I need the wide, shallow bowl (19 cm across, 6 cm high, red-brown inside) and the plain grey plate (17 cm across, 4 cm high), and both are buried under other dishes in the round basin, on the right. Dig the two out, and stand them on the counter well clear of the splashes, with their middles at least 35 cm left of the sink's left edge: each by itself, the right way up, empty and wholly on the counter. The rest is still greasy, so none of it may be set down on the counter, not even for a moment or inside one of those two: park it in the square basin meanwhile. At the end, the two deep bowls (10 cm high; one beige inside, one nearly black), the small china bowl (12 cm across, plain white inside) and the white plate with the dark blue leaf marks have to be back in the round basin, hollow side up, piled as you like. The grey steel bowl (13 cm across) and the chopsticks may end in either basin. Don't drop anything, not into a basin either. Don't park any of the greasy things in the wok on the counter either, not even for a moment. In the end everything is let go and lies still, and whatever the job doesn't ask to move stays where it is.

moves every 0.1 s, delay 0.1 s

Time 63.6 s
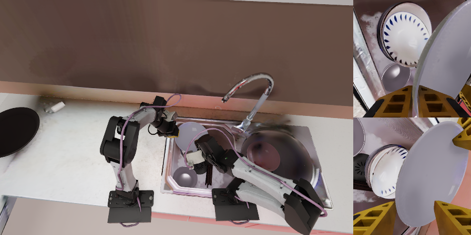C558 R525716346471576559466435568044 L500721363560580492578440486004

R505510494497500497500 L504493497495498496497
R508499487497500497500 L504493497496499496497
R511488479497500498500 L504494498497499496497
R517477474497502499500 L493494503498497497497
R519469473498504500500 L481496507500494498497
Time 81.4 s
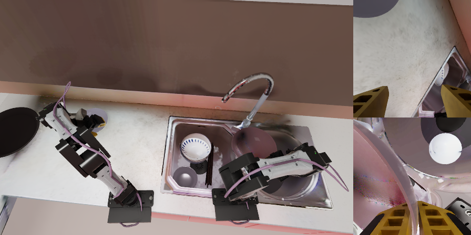C558 R592703322483590539547543423005 L412698360543583535566444550060

R462481522510492504495 L533497490499506503500
R463488518508494507495 L531497490500505503500
R464493518507494508495 L534499488499505503500
R461495519506492507495 L542500485498507503500
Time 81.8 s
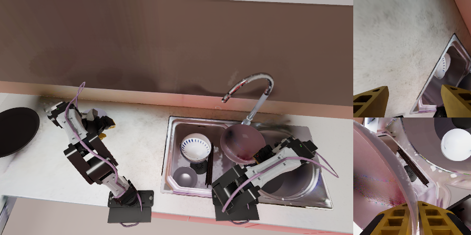C558 R582701326479590537558542431005 L424697357544584531571446545060

R469494517507494506495 L533499489499505502500
R474495515506496505495 L531499489499505502500
R474498516506495505495 L533501487499505502500
R471500517505493505495 L540502484498506502500
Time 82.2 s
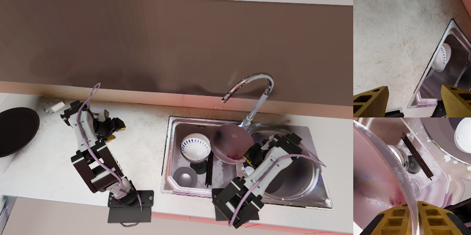C558 R572702328472590533564543436005 L436697354545585526576448540060

R476497514506495505495 L531500488500504502500
R478498514506496504495 L530501489500504502500
R477500514506495504495 L532503488499504502500
R472502516506492504495 L540504485499506502500
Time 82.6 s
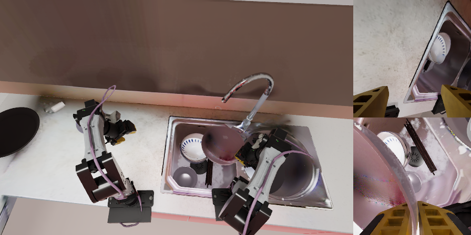C558 R565705329468591527569542441005 L448696351546586521579449534060

R478499514506495505495 L530502488500504502500
R478499514505495505495 L528503489500503502500
R477500516507495504495 L530504490500503502500
R471503517507492504495 L538506487499505502500
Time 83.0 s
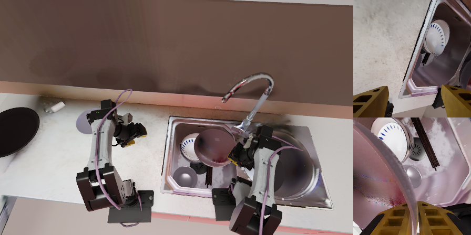C558 R558709329465591521574541447005 L460696346547587516582451528060

R476500515507494505495 L529504490
R476499517507495505495 L527505491501502501500
R474500519508494505495 L530507491501502501500
R468504519507491505495 L537509488501504501500
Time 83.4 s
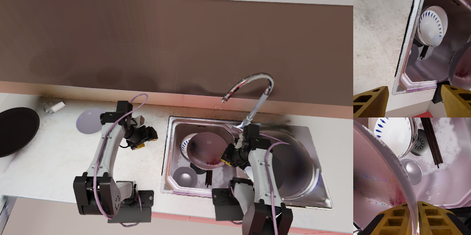C558 R551713329463592515580540454005 L471696342547588510585452522060

R475500517507495506495 L527507493
R478498518507497506495 L525510496502500500500
R478496520509497506495 L528513497502500500500
R474498520509494506495 L536517494503503500500
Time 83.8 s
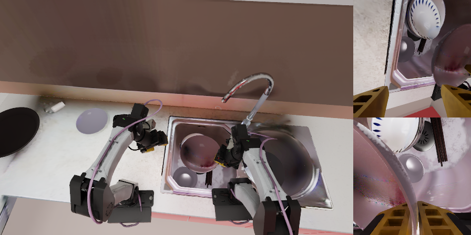C558 R545717329462592511583539461005 L482699338547588506587453517060

R477496517508495507495 L528513498503501500500
R484492517508499507495 L522519504503498500500
R489489518508501507495 L518523508503497500500
R490488517509500507495 L517528507503497500500
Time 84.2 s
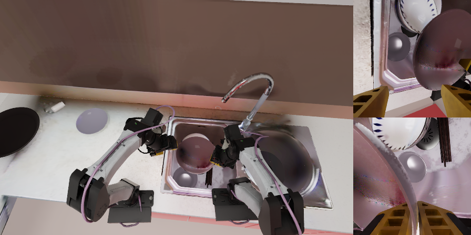C558 R541719329462592509585538464005 L491703336547588504587453513060

R490488515508499507495 L516524507503498500500
R490488514508499506495 L512517509504498499500
R490488513507499506495 L510514509504498499500
R491489510506499506495 L508514507504498499500
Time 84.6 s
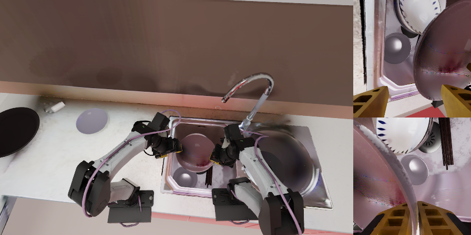C558 R540719331461591512584540465005 L495709336546589504588454514060

R493490507504499505495 L507514505503499499500
R495492505503499503495 L507513505
R498494504 L506512505
R499496503 L506512504
